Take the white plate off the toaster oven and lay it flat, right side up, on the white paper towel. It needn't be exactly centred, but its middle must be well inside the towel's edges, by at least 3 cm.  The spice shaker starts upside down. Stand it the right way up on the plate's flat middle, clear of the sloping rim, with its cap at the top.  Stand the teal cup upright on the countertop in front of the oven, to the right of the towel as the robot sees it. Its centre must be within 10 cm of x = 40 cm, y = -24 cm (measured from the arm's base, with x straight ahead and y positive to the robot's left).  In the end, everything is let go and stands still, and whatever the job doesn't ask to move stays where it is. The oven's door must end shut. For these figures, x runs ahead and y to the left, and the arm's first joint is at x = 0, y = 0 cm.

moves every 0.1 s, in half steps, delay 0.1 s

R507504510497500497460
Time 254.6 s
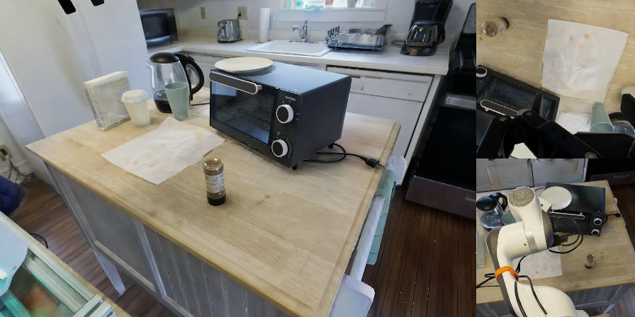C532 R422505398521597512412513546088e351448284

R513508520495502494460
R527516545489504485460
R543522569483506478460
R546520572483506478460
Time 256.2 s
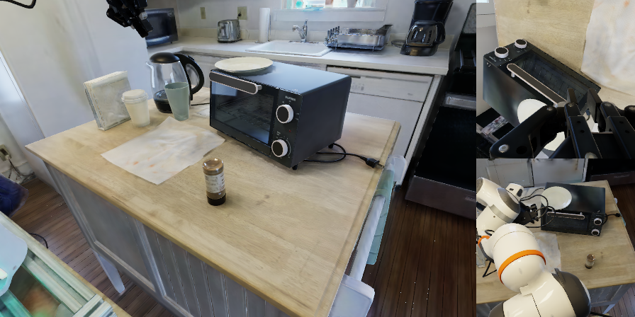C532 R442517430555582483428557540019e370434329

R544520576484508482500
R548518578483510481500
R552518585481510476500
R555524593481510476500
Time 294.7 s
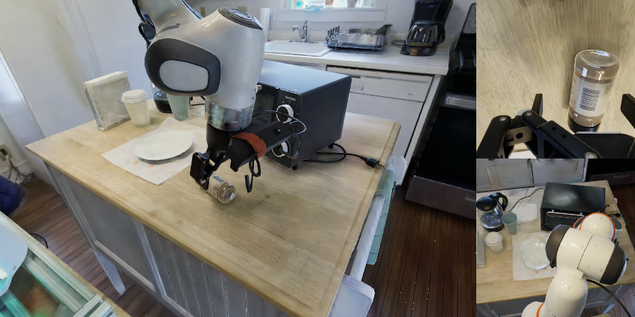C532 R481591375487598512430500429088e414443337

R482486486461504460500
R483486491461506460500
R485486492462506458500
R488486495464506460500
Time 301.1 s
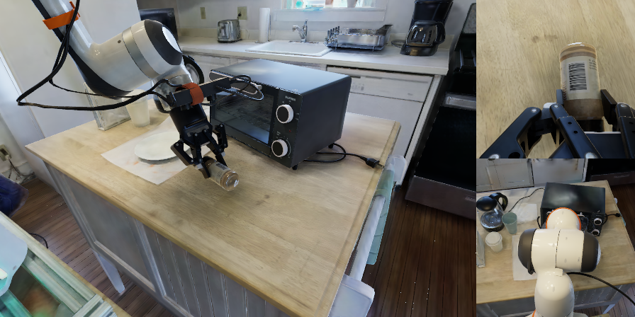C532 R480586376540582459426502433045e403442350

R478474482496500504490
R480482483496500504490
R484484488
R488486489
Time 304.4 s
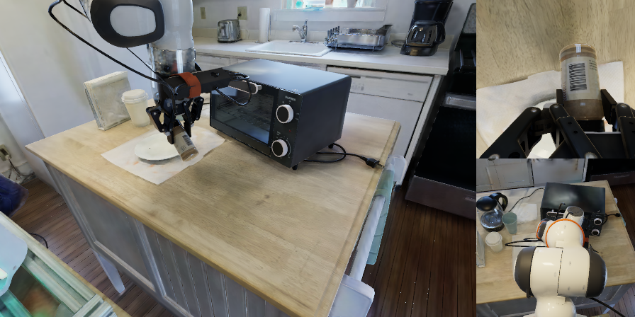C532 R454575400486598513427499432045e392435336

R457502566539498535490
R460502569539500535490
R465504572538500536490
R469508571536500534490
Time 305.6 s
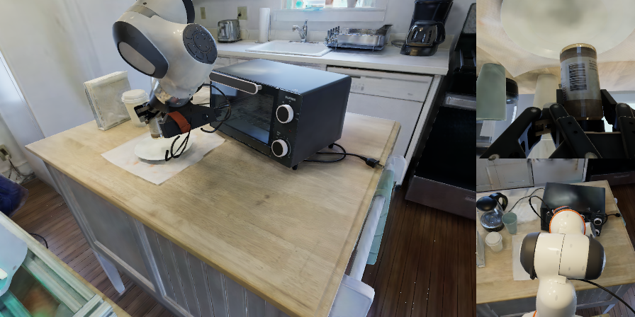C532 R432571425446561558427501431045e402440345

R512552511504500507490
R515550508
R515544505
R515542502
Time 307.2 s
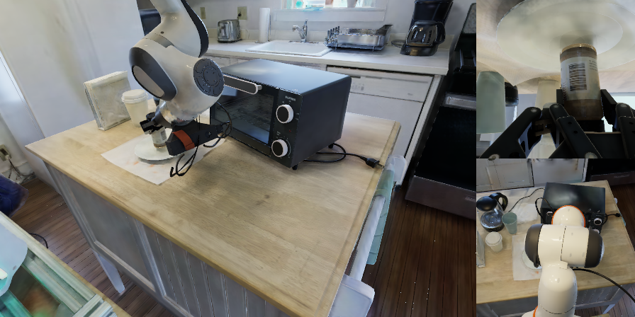C532 R432581427444557560427501431045e410446352

R507514499
R504508499
R504506499
R504506499
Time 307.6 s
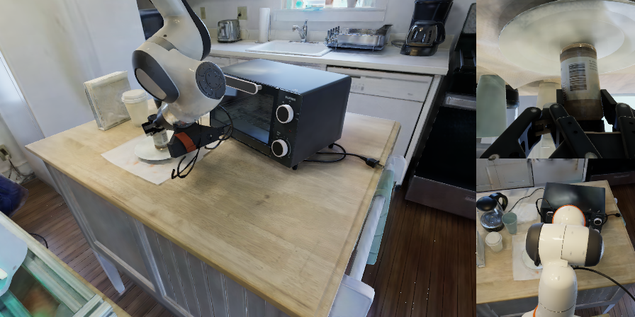C532 R432582427444557560427500431045e411447353

R504506499
R503508497
R503508497
R503508497
R503506497
R503506497
R503506497
R503506497
R503506497
R503506497
R501506499
R501506499
R501506499
R501506499
R501506499
R501506499497500500540
R501506499497500500540
R501506499497500500540
R501504499497500500535
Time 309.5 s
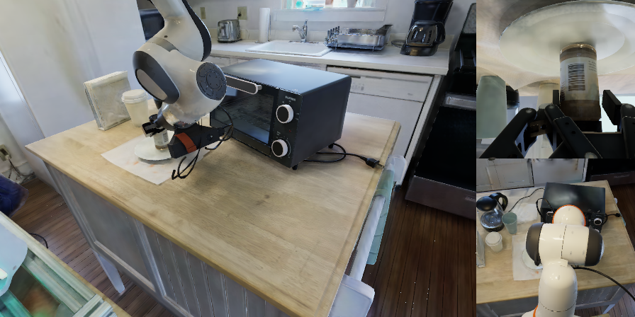C532 R432583427444557560427500431057e412447353

R501500499499500499526
R501496499499500499517
R501496499499500499508
R501496499
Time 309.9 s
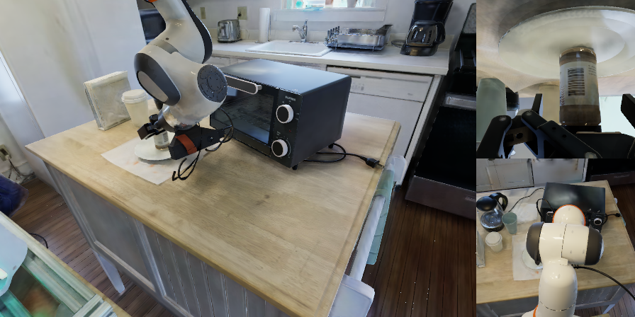C532 R432584427443557560427500431088e412447353

R501496499
R501496499
R501496499
R500496497
R499496499
R499496499
R499486499497500497500
R499476499495500494500
R497446497489502488500
R493418498483502481500
R487388498477504475500
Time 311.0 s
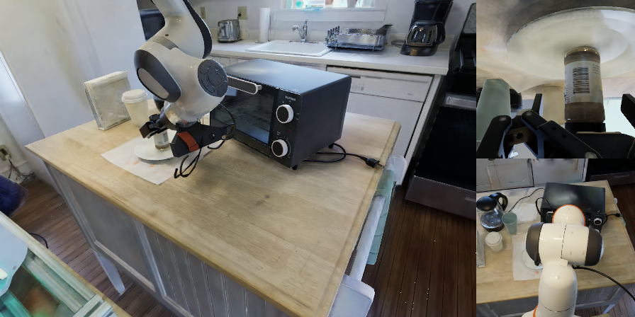C532 R435581428446561558427500432088e408445351

R479370498475504472500
R473376509472506469500
R469390520472508466500
R464422541471508465500
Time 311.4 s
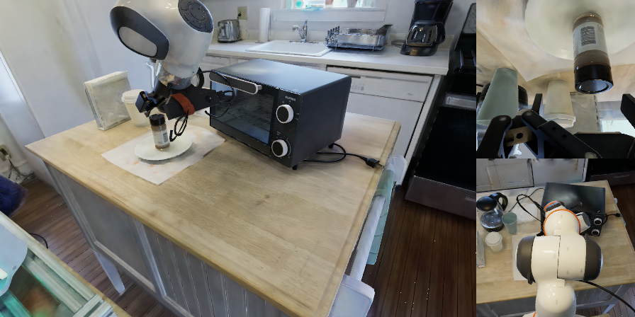C532 R436564431457575550426502433088e396438343

R463450558471508467500
R469474555475508472500
R474486564476508473500
R484488571476508473500
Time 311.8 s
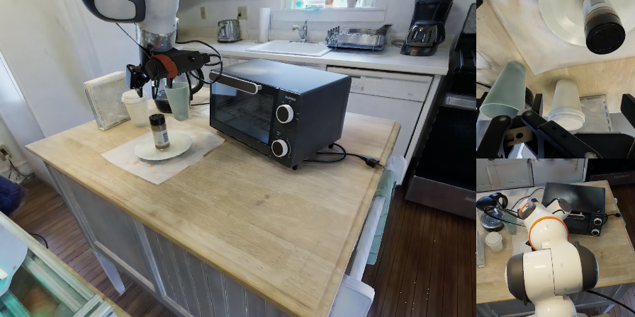C532 R431558440470586541424505435088e388435339

R489490569479508476500
R490492582479508476500
R490498587477508475500
R493502582479508476500
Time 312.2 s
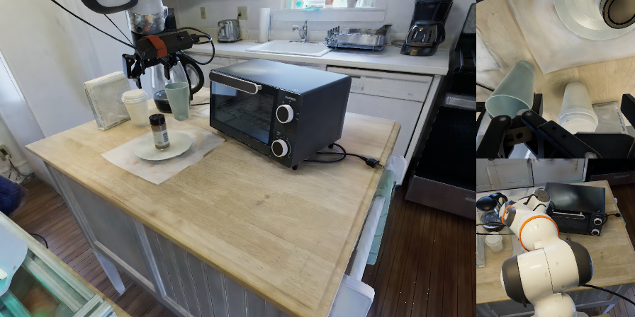C532 R429555450484593532424508436088e387436342

R490508590480508478460
R491514594480508478460
R494518592480506478460
R493524585481506482465
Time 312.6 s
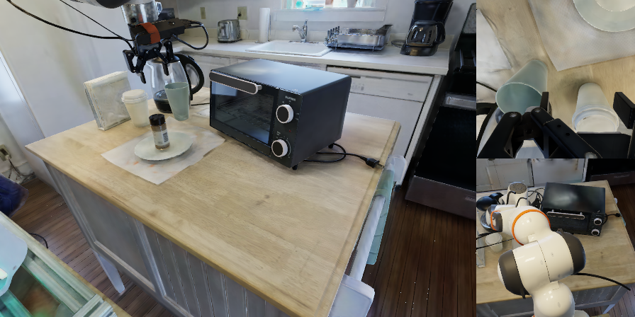C532 R427555464499598522423513437065e389439351

R492526569482506486474
R497522554483506491484
R502518541483506491493
R505514533486504491500
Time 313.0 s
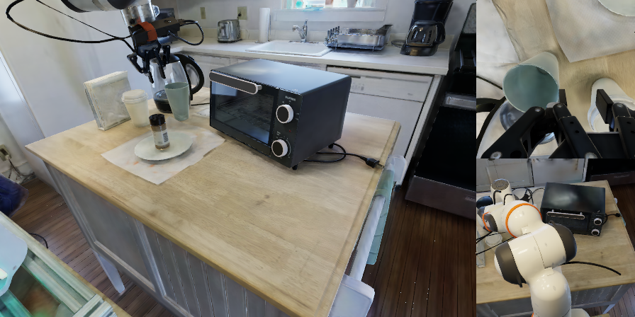C532 R425558473504599517423514438039e392443359

R506510524488504492500
R503508516489504494500
R504506510489504494500
R504506510489504494500
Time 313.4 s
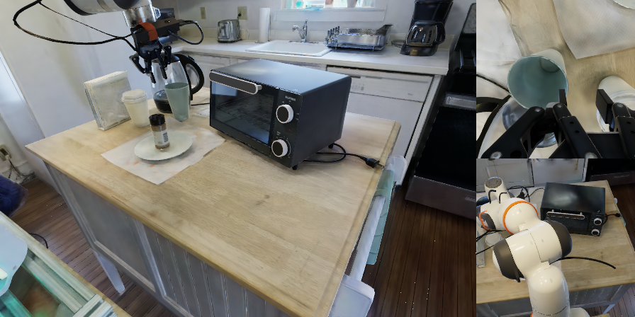C532 R425559478507599513423514438039e393446364

R502506511490504492500
R502506511490504492500
R503506506492502494500
R503504500492502497500
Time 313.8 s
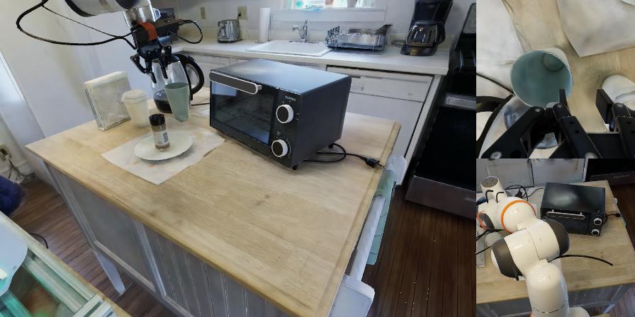C532 R425560480509599512423515438039e393447366

R504502496492502497500
R506500492493502495500
R505500493494502497500
R503500492494502497500
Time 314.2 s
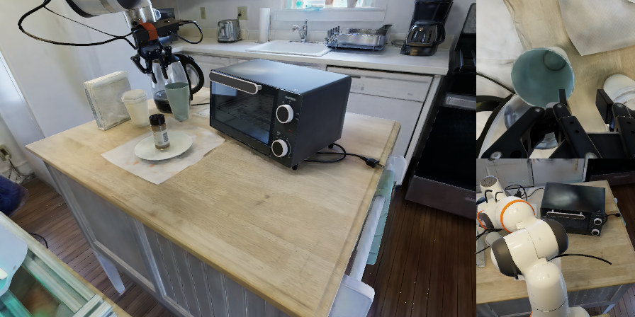C532 R425560481509599511423514438039e393448367

R503500492494502497500
R503500492494502497500
R503500492494502497500
R503500492494502497500
R502500493494502497500
R500500494
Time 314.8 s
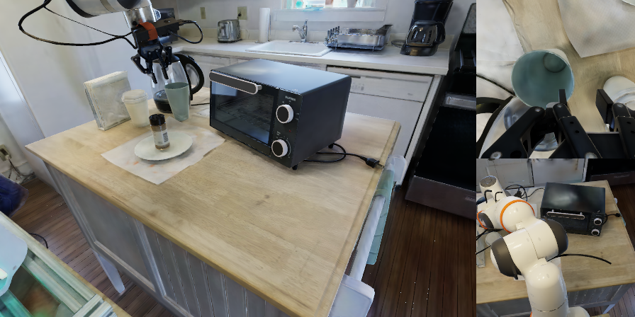C532 R425560480510599510423514438039e393448368

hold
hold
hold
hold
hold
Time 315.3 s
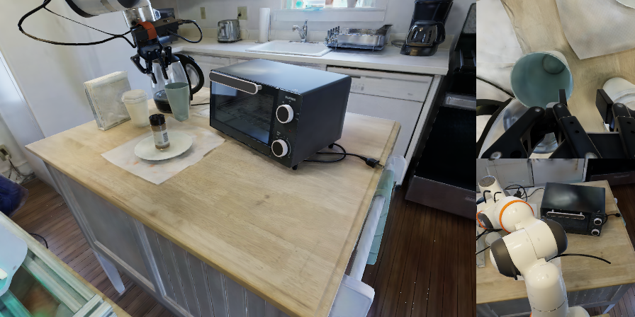C532 R425560480511599509423514438039e392448368

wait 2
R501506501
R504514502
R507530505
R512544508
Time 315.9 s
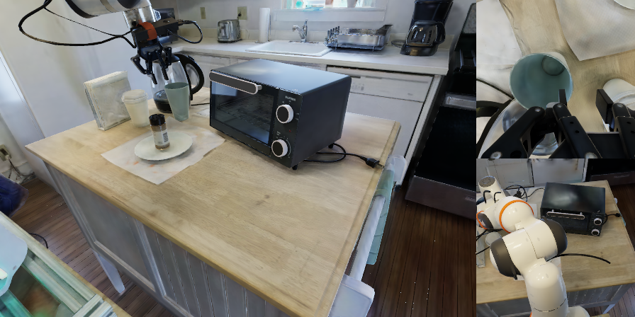C532 R425561479511599508423514438039e393448368

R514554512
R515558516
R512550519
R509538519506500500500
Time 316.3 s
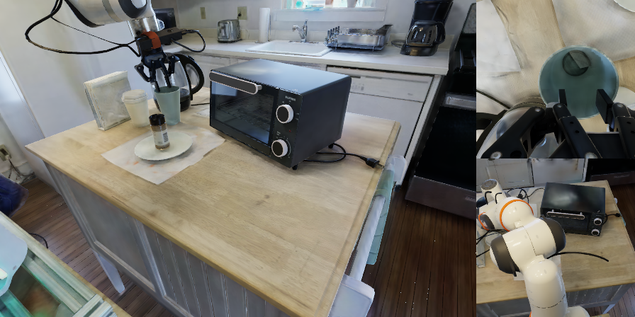C532 R427569479511599505422512438039e394451372

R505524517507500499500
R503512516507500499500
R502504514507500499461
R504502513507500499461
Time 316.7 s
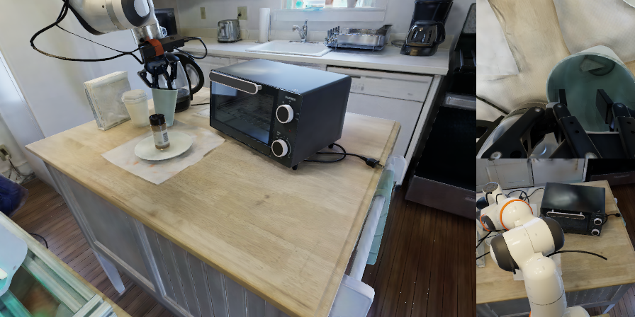C532 R428573479511599505422512438038e395453374

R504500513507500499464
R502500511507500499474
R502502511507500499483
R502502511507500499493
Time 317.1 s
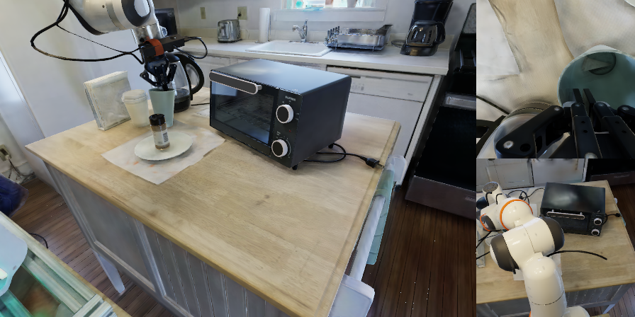C532 R428572480511599505422512438004e395453374

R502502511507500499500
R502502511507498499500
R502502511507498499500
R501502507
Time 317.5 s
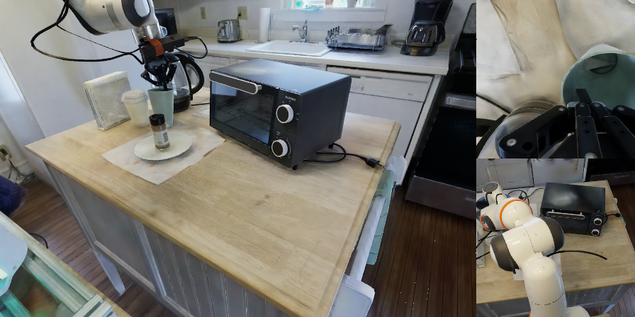C532 R428572480511599506422513438000e395453374

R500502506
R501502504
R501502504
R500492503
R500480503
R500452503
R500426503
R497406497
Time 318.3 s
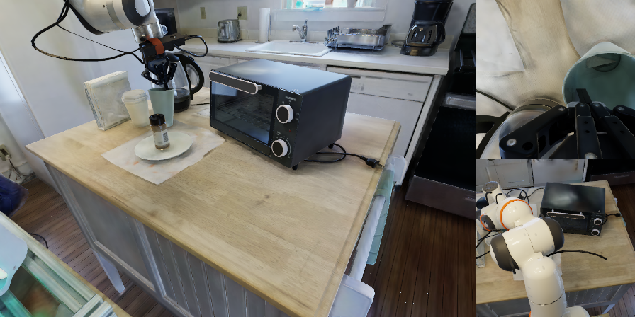C532 R429570482512599508422514439000e395452373

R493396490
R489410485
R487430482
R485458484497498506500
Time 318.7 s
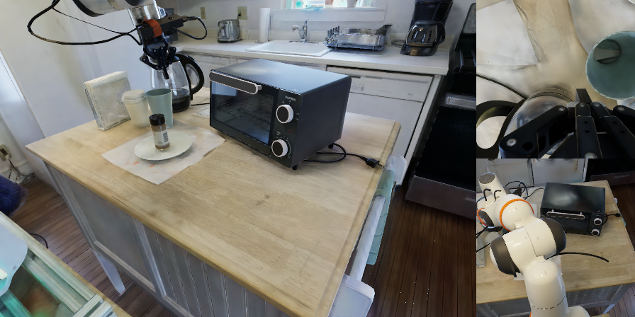C532 R430557483514599509422517439000e393449370

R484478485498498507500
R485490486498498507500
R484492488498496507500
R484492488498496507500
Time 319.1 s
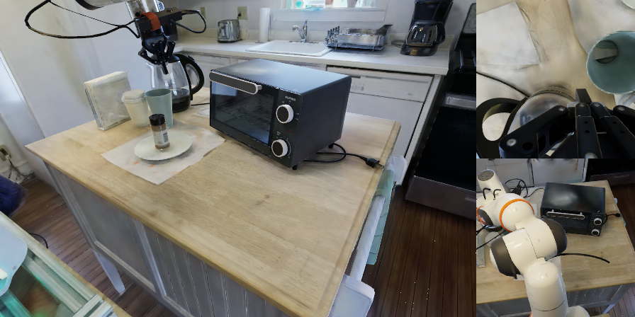C532 R430555483514599509422517440000e393448368

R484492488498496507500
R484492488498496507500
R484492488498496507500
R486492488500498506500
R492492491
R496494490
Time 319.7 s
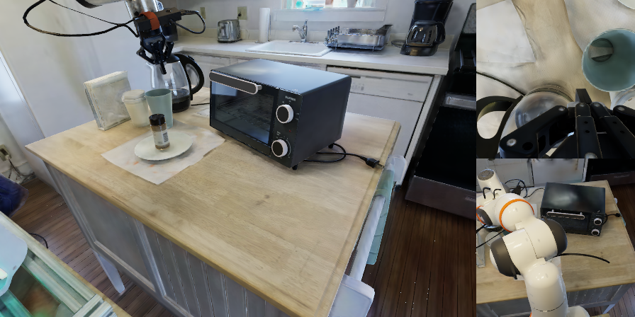C532 R428554482512599508422514439000e393448368

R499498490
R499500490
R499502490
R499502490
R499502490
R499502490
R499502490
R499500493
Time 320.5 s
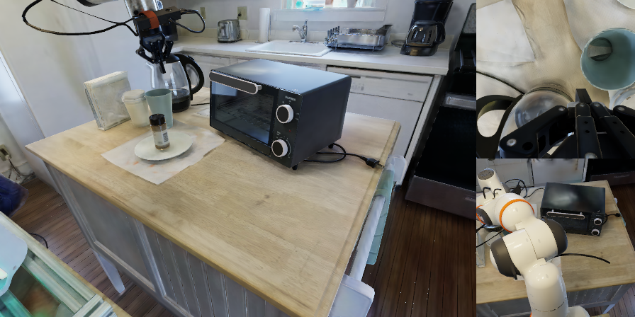C532 R428554482511599508422514439000e393448368

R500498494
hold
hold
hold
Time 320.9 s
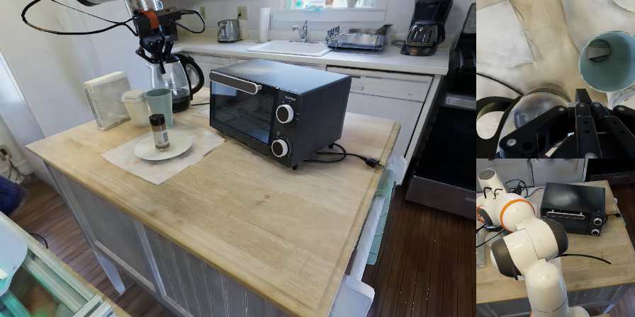C532 R428554481511599508422514439000e393447367

hold
hold
R493504493500500500539
R489506485500500500539
R476512465500500500536
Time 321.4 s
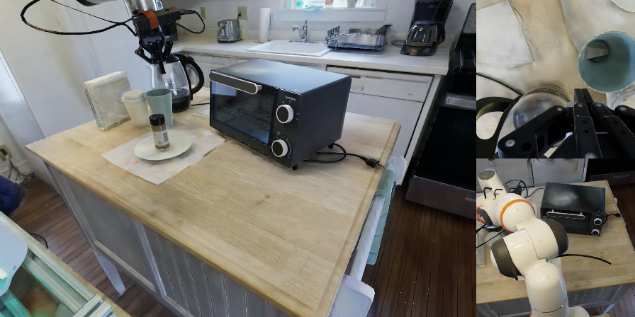C532 R428554480511599508422513438008e392447366

R464516449501500499527
R457520437503500500518
R451520431504502499509
R451522428506502497500
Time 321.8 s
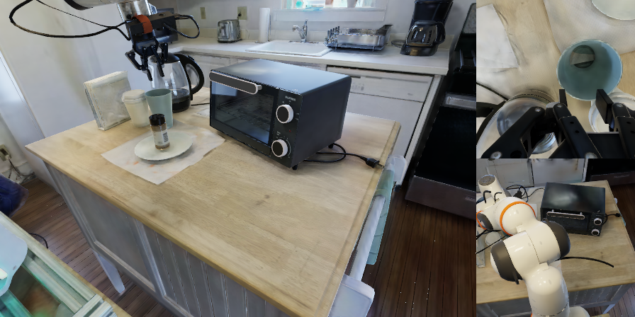C532 R423557473510599506423511437039e391444363

R453522430506504497500
R465532446506504497500
R476542465506504497500
R491552487506504497500
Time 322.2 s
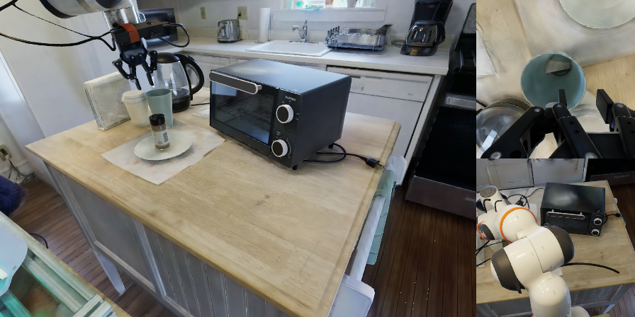C532 R416561463510599506423511437040e388441357

R501560504506504497500
R506554513506504497500
R513552520504504496500
R514540522504504496500
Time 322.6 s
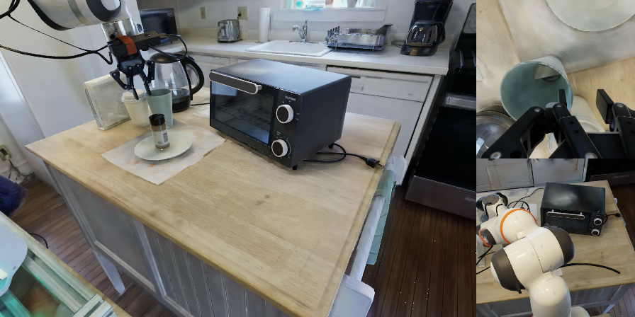C532 R414568460509599506423511437040e388441357

R516530523506502495500
R516520523506502495461
R516514521505502493461
R515512519503502494464
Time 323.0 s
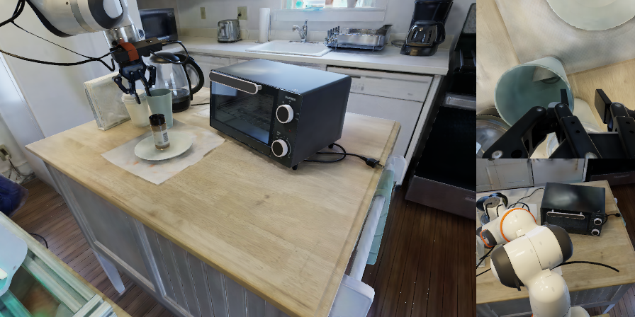C532 R415571460509599507423511437027e389442359

R515512519503502494474
R515512519503504494483
R515512519503504494493
R512514516503502494495
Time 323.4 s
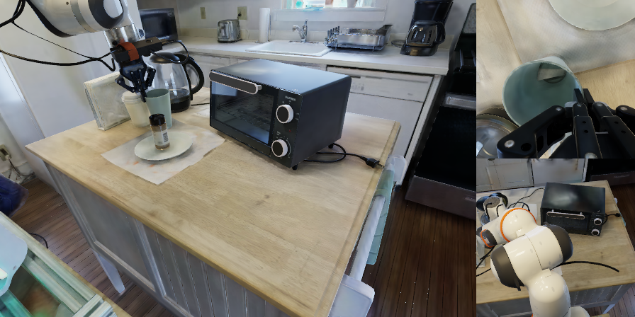C532 R415571461509599507423512438005e389442359

R512514516
R511514515
R511514515
R511514515
R511514515
R511514515
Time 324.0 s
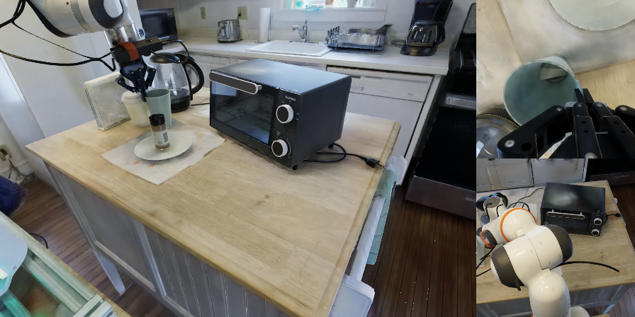C532 R415571461510599508423513437004e389442359

R509504513
R505496512
R505466512
R505438512
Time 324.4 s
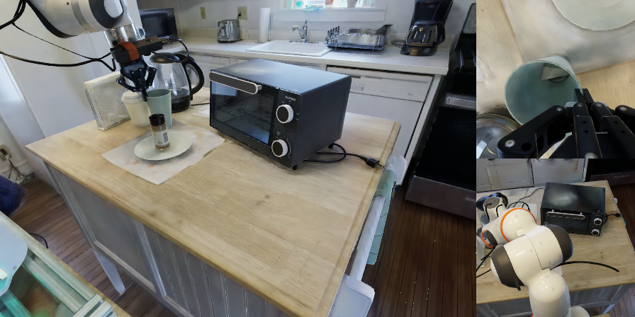C532 R416570461511599508423513438004e388442358

R505414509
R503396503
R499404499
R494420497
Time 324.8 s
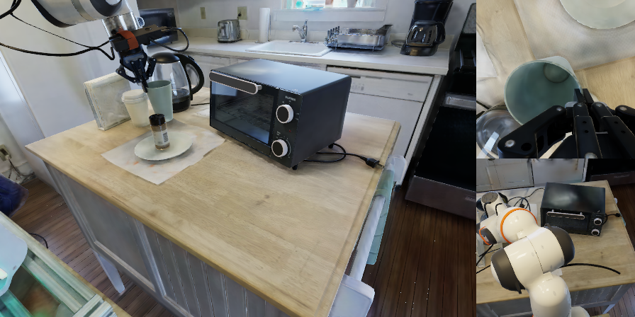C532 R418560463513599510423516439004e387440355

R490448495
R487470498
R487482498497498506497
R489486499497498506497
